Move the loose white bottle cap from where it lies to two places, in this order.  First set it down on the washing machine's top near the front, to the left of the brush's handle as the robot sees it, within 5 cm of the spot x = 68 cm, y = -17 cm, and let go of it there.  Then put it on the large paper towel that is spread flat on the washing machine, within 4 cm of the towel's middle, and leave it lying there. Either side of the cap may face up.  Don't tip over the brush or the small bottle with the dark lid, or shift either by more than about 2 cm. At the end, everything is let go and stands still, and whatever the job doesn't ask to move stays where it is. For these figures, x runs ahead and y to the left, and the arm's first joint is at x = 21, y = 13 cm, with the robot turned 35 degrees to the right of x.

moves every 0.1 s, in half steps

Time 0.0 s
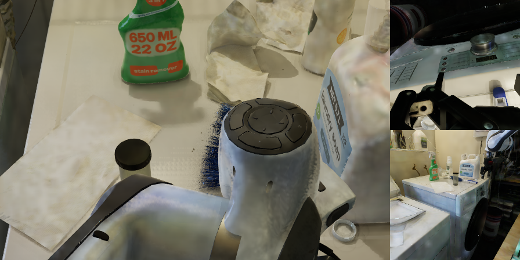C548 R527675341512599506403510523088e475567233

R517496514507502500492
R533492526513504499492
R553490546517504500486
R569490559520504502492
R574490565520504502494
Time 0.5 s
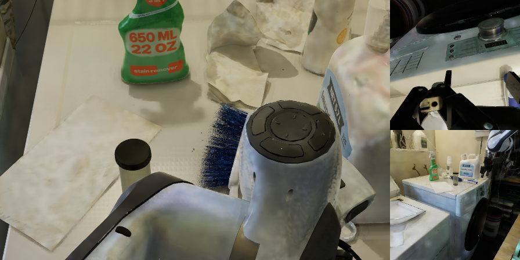C548 R533673346513598515404508527071e477567236

R578492573522504501492
R579496576522504501491
R577498577520502500494
R561500563514502500500
R554502558514502500495
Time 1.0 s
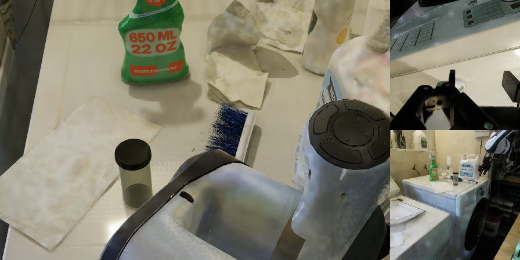C548 R545673357513596526405505531062e481567244

R546502555514502500495
R542502552516500499500
R539502545513500499500
R533502540511500498500
R527500534510500500500
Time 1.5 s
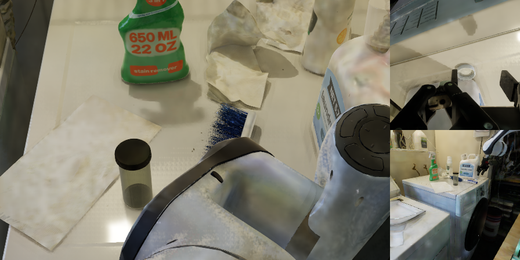C548 R551674364514593533406502533058e483569251

R524498532510500500500
R522498528510500500500
R521498525510500500500
R521498525510500500500
R518498523508498499500
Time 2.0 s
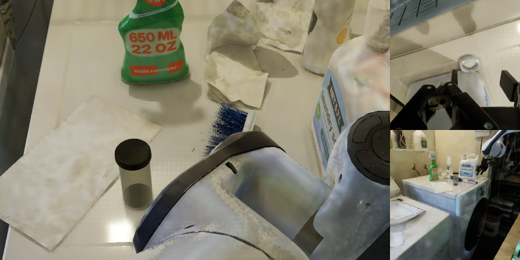C548 R553674367514592537406500534058e484569254

R514498518506498499500
R511498513
R509498511
R507496510
R507496510
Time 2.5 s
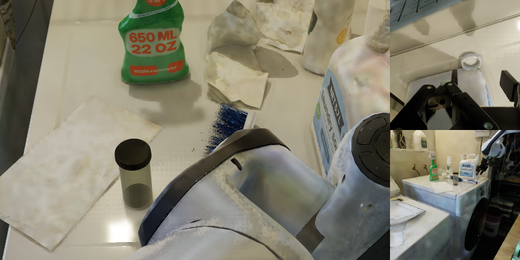C548 R555674368514591539406500534058e484570255

R507496507
R507498505
hold
hold
hold
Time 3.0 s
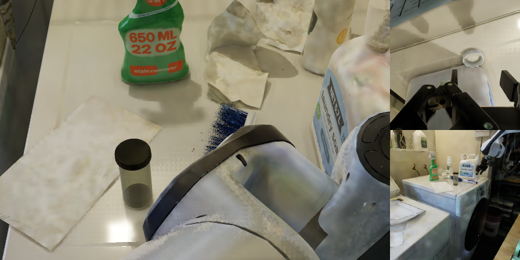C548 R556674369514591540406500533058e485570256

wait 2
R500520510500504500500
R503538520500506500500
R505540521500506500500
R505546523500508500500
R507540522500508500500
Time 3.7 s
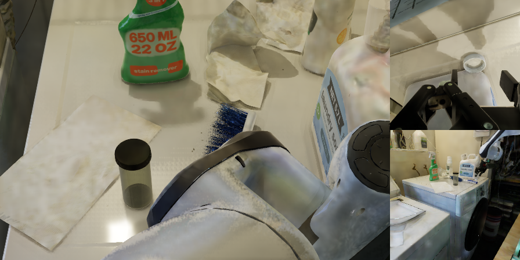C548 R556679371515591539406500535058e486571260

R507536522500508500500
R503530520500508500500
R502524518500508500500
R501520516500508503500
R500518514500506503500
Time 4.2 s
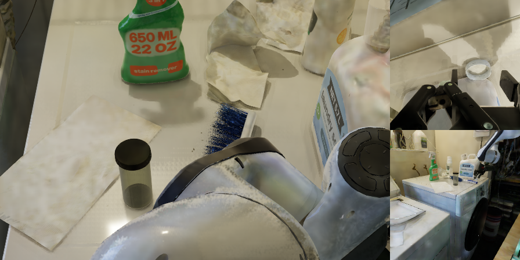C548 R557685374517591539407501537058e487573266

R501516513500506503500
R501516513
R499512512
R499508509
R498504506
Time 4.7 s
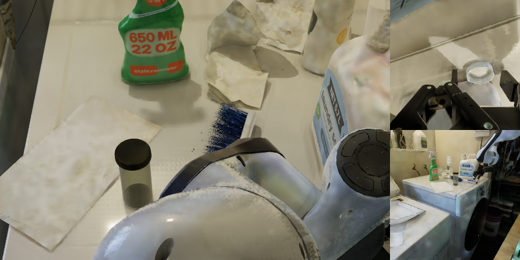C548 R558687375517591538408501538058e487575268

R497500505
R496500502502504501460
R496500502502504501460
R496500502502504501460
R498502499502502501460
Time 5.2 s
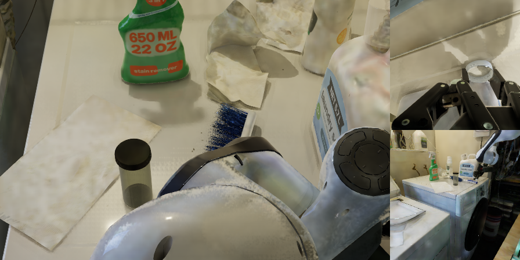C548 R557687376517591539408501539034e487575268

R501502496500502500466
R502502494500502500467
R501502496500500500467
R500502497500500500467
R498502496
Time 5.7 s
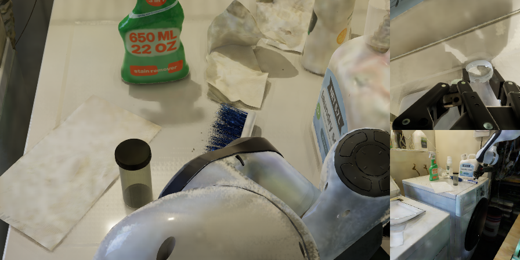C548 R558687376517590539408500540033e488575268

R498502496
R498502496
R498502496
R498502496
R498502496
R498502496
R498502496
R498502496
R498502496
R498502496
R495488489
R492474484
R481448474499494502490
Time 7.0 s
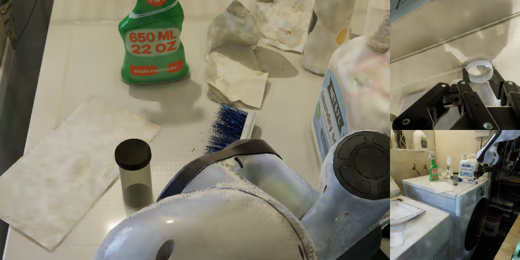C548 R557687375517590539408500540033e487574268

R472420467497488500490
R444404468500478500490
R418400466500472500490
R400422475500466500490
R388446484500462500490
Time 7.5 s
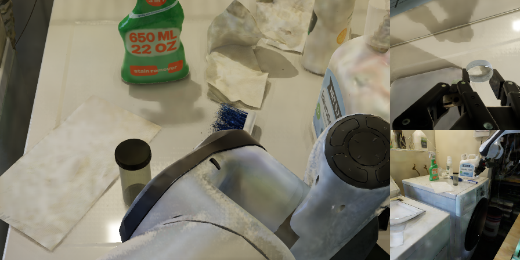C548 R546675371511591541404500528033e483570255

R400466492498464499490
R404478497498464499490
R404484503500462500490
R412484506500464500490
R408482508502464501490
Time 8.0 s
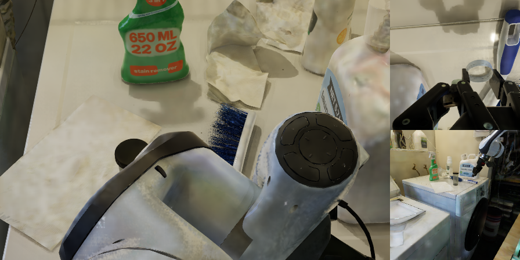C548 R530674370504591541400501508033e480568248

R405480509502462501490
R413478509503464502490
R408478508503462502490
R405478509503462502490
R410478509503464502490
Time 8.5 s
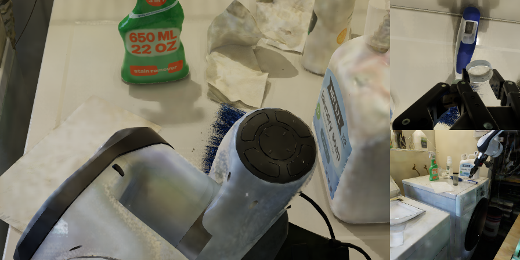C548 R512675371494591541401501484033e478567246

R407484510503466502490
R406490511502464501490
R414492510502468501490
R421512510503468502490
R430530512502468504490
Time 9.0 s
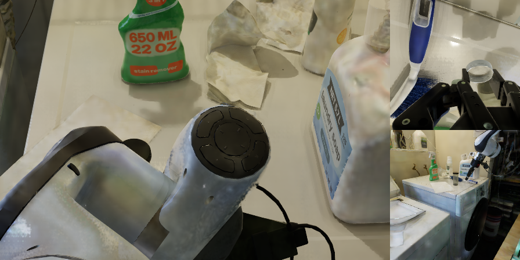C548 R496677372486591539406500465033e477567245

R453524511502476504490
R475534514502482501490
R487538518503488500490
R495526521503492500490
R499524522504494498490
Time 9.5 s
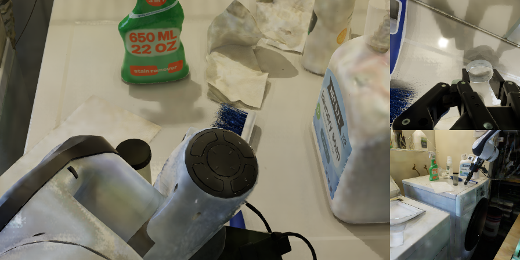C548 R491685370481591536410499456033e477568249

R501518523
R503508524
R503500524
R502498521
R503498520
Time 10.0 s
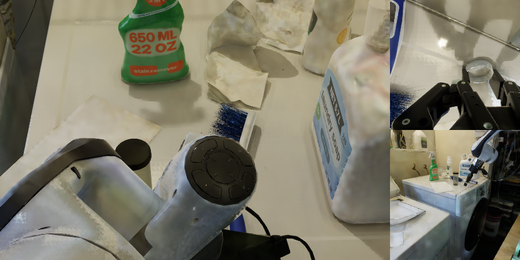C548 R491687371481591537410499456033e477568251

R503498520
R502498518
R503498517502500501525
R501498513500500500525
R501498508500500500525
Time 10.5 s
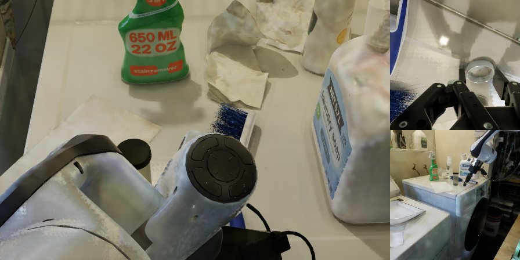C548 R491687373481591538411500455045e477569253

R499496504500500500517
R500482500487500493508
R501466496475500487500
R502454494461502482500
R504448491454504479500
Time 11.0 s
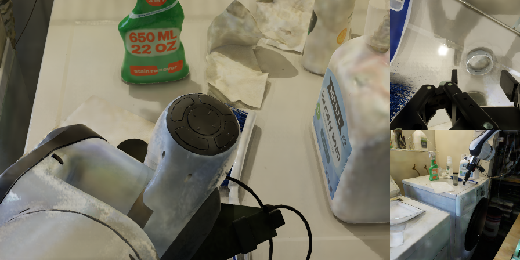C548 R490684374486595526412500453058e477569254

R509460491464506484500
R512476494478506489500
R515494493487506493500
R515502489492506494500
R514502488492506494500
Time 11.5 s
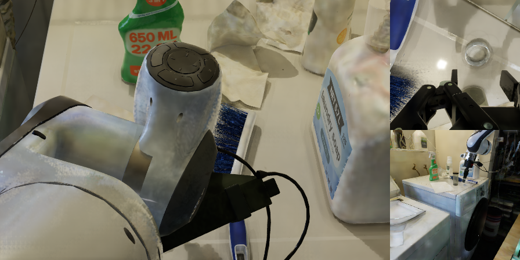C548 R491681374491598517411500454058e477569255

R511498488493504495500
R507494490495504497500
R503494495
R501496496
R498496496
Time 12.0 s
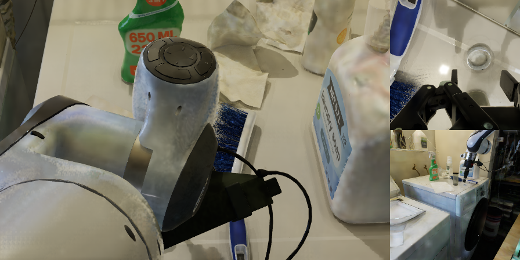C548 R492680373493599514410500456058e477569256

R498498496
R500498497
hold
hold
R500498497
R500498497
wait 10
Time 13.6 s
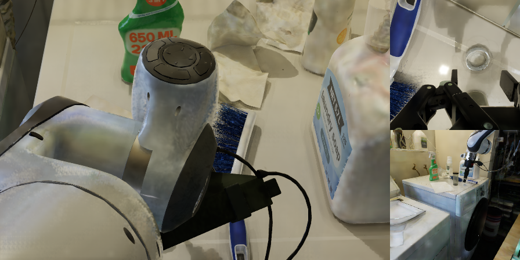C548 R492680373493599514410500456058e477569255

hold
R501512496494500498500
R502522494487500493500
R503528492484500491500
R502532497484500491500
R498528506487502493500
R498526513489502495500
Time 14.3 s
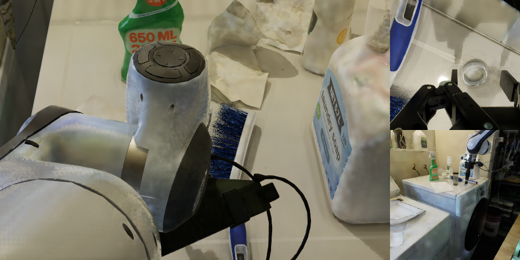C548 R492684369497600507411500455058e477569256

R497524518489502495500
R497524518487502493500
R496526519487502493500
R495520521491502496500
R495516521494502498500
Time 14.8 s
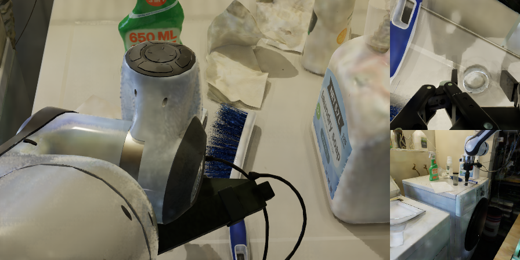C548 R493687368499600502411500454058e476570260

R495510521
R496508519
R496506519497502498460
R496506519497502498460
R496508517498502499460
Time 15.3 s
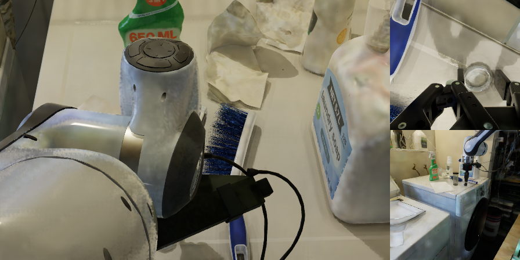C548 R493687369500600501411500455044e476571261

R496508512498502499460
R498506506498500499466
R500506500498500499467
R501506498500500500467
R501504496500500500467
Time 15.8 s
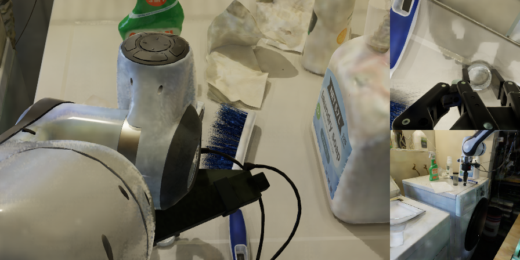C548 R492687371500600500411500455033e476572263

R501504496
R501504496
R501504496
R501504496
R496486492
R493466490
R468436482
R445404478
R423396477
R411400476
R410416475
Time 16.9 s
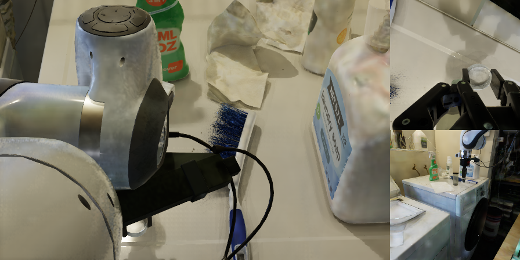C548 R483678369500600499411500455033e475570257

R438440480
R439452486
R434456490
R420454495
R436458496
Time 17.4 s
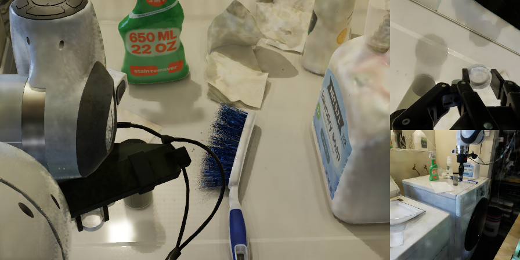C548 R467671368500600499411500455033e473569254

R440460516
R444464536
R440466553
R445476576
R455488591
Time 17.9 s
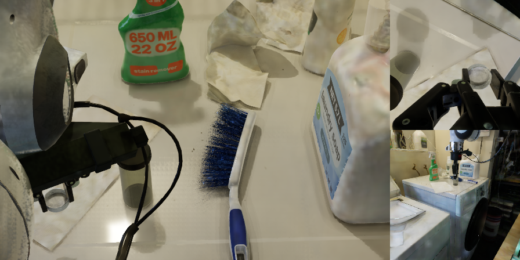C548 R457668372500600500411500455033e471570257

R464494602
R478496583
R487502584
R492504587
R495506597
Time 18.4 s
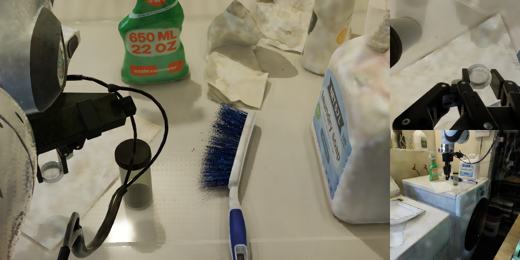C548 R453671388500600500411500455033e469576272

R497502576
R505514575
R513524575
R516528573
R516540563
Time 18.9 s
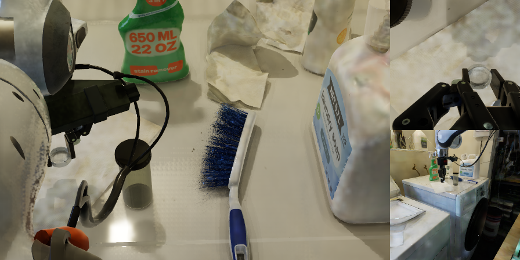C548 R453678400501600499410500456033e468583284

R513552554
R508546540
R505536531
R504514525506496502490
R503498520506496502490
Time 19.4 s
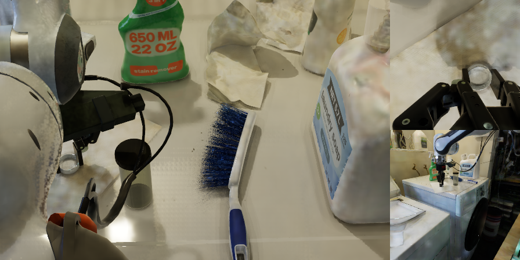C548 R454687403501600498410500457033e468588290

R504498518506496502490
R504498518503496502490
R503498517503496502490
R504498515503496502490
R502498514503496502540
R503498512503496502540
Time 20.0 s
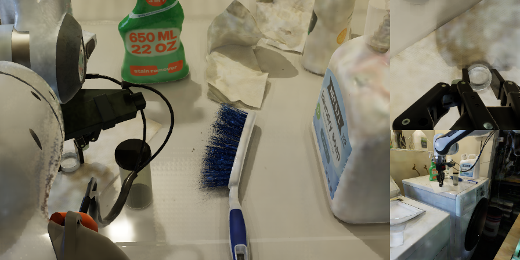C548 R454687405501600499410500456037e468588290

R503498510503496502540
R501494506502498501540
R496472502502500501537
R494454498502500501528
R496424492500500503518
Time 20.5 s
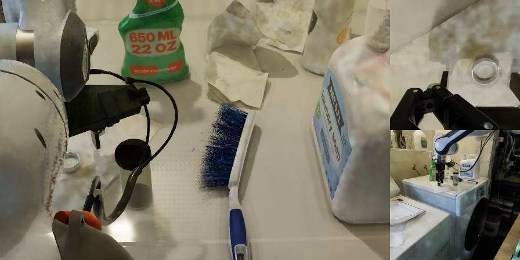C548 R455686407501600501411501455079e468589291

R500400480499500502509
R504388466
R507384456
R508404451
R508424451
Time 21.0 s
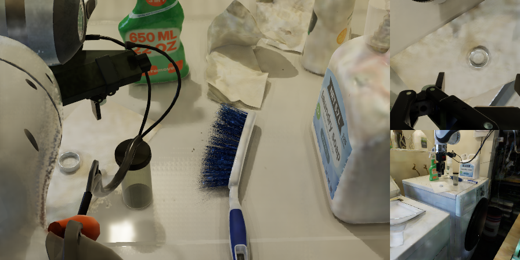C548 R457669406501600502411502455088e469584286

R505454459
R500474466
R498488469494500501500
R497494470494500501500
R495494472
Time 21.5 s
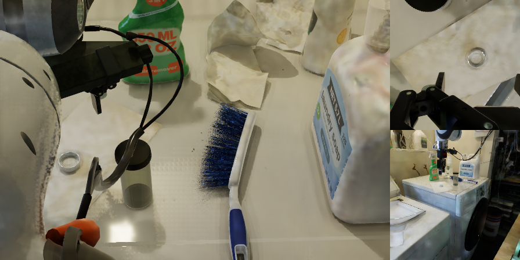C548 R457665404501600502411501455088e469583284

R497492473
R497492476
R498492482
R499494487
R499498492
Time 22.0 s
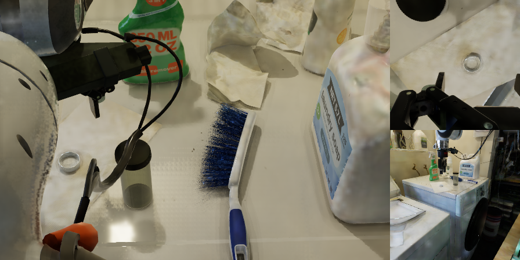C548 R457664401501600500411501455088e469582282

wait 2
R499502504
R498500506
R498500506
R498500506
R498500506
R500500507
R500500507
R500500507
R500500507
R500500507
R501500506
R501502506
R499502504
R499502504
R500502503
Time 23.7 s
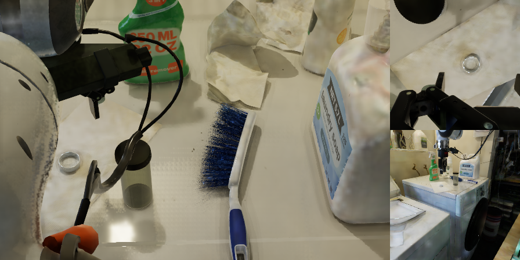C548 R457664401500600500411500455088e469581282

R499502502
hold
hold
hold
hold
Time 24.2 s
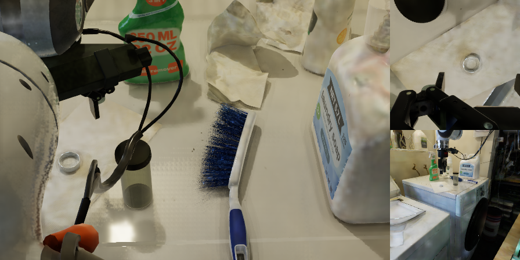C548 R457664401500600500411500455088e469582282

hold
hold
hold
hold
hold
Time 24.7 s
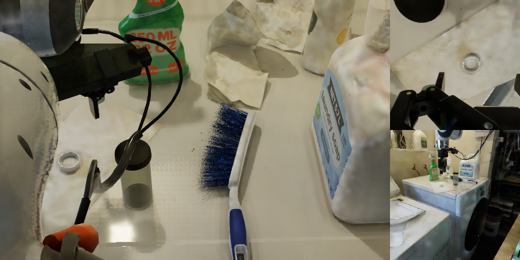C548 R457664401500600500411500455088e469582282

hold
hold
hold
hold
hold
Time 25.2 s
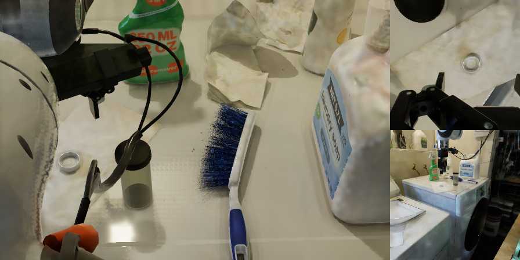C548 R457664401500600500411500455088e469582282

done
